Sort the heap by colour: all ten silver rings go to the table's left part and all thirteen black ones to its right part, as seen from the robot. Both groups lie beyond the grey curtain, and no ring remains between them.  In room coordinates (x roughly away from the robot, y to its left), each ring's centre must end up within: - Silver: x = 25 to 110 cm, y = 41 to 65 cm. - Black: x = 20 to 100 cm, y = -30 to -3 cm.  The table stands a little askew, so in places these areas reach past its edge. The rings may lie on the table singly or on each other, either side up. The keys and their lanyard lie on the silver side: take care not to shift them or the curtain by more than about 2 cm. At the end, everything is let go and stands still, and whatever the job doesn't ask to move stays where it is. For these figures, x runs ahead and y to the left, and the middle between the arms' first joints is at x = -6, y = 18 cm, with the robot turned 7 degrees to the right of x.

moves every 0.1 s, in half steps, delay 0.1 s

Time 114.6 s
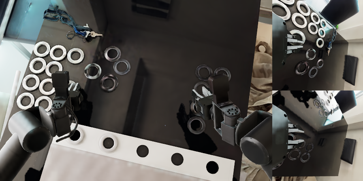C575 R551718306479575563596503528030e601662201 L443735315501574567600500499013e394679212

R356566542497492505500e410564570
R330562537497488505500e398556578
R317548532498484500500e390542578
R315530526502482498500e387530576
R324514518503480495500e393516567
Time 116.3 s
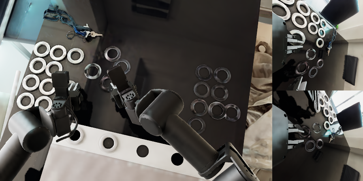C575 R482735318468575558587500549029e558677230 L443735315501574567600500499013e394679212

R478520539 L502522498
R490518522 L502514498
R493520514e496486519 L504510499
R495512505500498500476e501490514 L504506499500500500514
R501504504502498498476 L506502499500500498509
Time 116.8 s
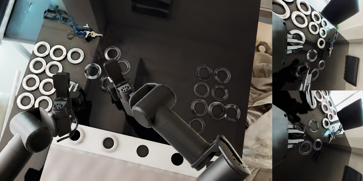C575 R478740325467574559588500548019e552675236 L443739316500574567600501499014e394679213

R502504498500500500487 L506500499500500498506
R502504498500500500491 L504500499
R502504498500500500491 L504500499
R502504498498500500491 L504502497
R502488498 L504486497
R502470498 L502470498
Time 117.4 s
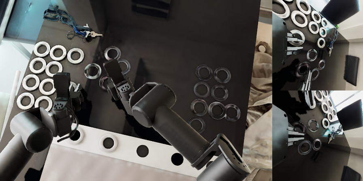C575 R478740325467574558587500549010e553674236 L443738316501574567600500498021e394678213

R520438508502510500491 L500440500500508500509
R541416518502520502491 L498424500500518500509
R564416525503528504491e542490504 L493420507502526502506
R583426528502532502491e545488501 L496428503503532504500
R595426533504534499491 L494432501503532504500
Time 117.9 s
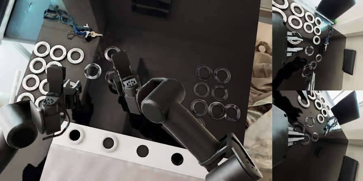C575 R491724328480575563595499531010e559673236 L445721315514574565598499481030e386673216

R588424531502534502491 L494432501500528502500
R549456519500520502491 L493460504500514502500
R512484508 L495484505
R496498499e507496503
R496496501e507496503
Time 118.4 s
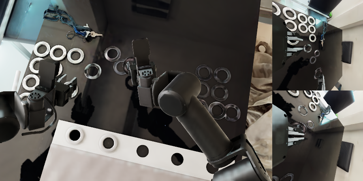C575 R503715332490575566599499516010e562673235 L444713315521574563595499469030e379666220

R501496504
R501494504
R498496502
hold
hold
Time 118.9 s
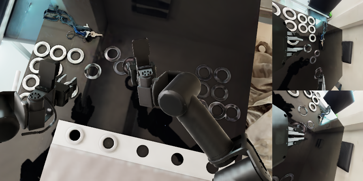C575 R503714332490574566599499516010e564673234 L444713315521574563595499469030e379666220

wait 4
R542518508498508502491e516502489
R655562519493528506491e553508462
R804610517491554506491e595510425
R727580502492540502491e568506445
R766574474495542497491e574496434
R842560454504550497491e592484413
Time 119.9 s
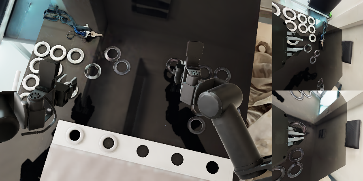C575 R547729335503577564599505489010e578673224 L444713315521574563595500469030e379666220

R782548452498542490491e572484434
R706516447500528492491e549482449
R659500459505520495491e538484457
R625502462500516492491e529488472
R520502490
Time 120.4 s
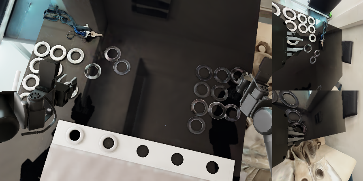C575 R607736324526574562592500461010e593669210 L444713315521574563595500469030e379666220

R500504498
hold
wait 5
R500508498
R500516498
R498518498
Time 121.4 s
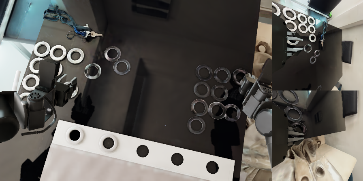C575 R609737324526574562592500461010e593669210 L444713315521574563595500469030e379666220

R498514498
R498508500500500500514
R498502500500500500509
R498500500500500500506
hold
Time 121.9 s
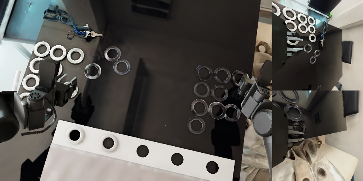C575 R609739323527574562592500460018e592670210 L444713315521574563595500469030e379666220

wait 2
R498484500
R498468500
R480440504500490500512
R460424506500482500512
R435420513502472500508
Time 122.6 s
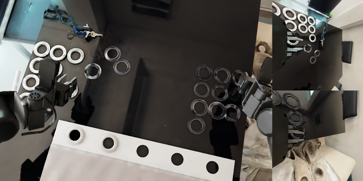C575 R604732323523575562594500465025e595668209 L444713315521574563595500469030e379666220

R418426517502466498500
R409430515502466498500
R407430515502464500500
R447458511500478500500
R489484506
